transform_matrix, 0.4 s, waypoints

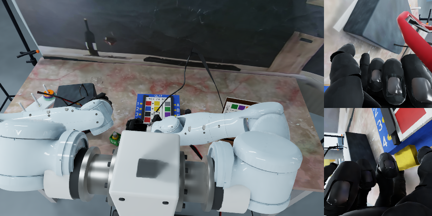R 370 89 66, 64 3 -77, 4 -100 0, 29, tips -32 -121 202, -7 -161 190, -7 -127 124, 12 -123 117, 18 -112 91. L 370 255 149, 0 34 -94, 100 0 0, 22, tips -6 131 209, 9 150 197, 4 121 123, 13 120 110, 28 119 94. Camera -191 -32 915, 64 2 -77, 7 -100 3
right matrix: 0.767 0.045 0.640 0.370 0.032 -0.999 0.031 0.089 0.641 -0.004 -0.768 0.066; gripper: 0.029; thumb: -0.032 -0.121 0.202; index: -0.007 -0.161 0.190; middle: -0.007 -0.127 0.124; ring: 0.012 -0.123 0.117; little: 0.018 -0.112 0.091
left matrix: -0.001 1.000 0.004 0.370 0.941 0.000 0.338 0.255 0.338 0.004 -0.941 0.149; gripper: 0.022; thumb: -0.006 0.131 0.209; index: 0.009 0.150 0.197; middle: 0.004 0.121 0.123; ring: 0.013 0.120 0.110; little: 0.028 0.119 0.094

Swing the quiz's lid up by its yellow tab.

right matrix: 0.765 0.046 0.643 0.374 0.034 -0.999 0.031 0.089 0.643 -0.002 -0.766 0.075; gripper: 0.019
left gripper: 0.024
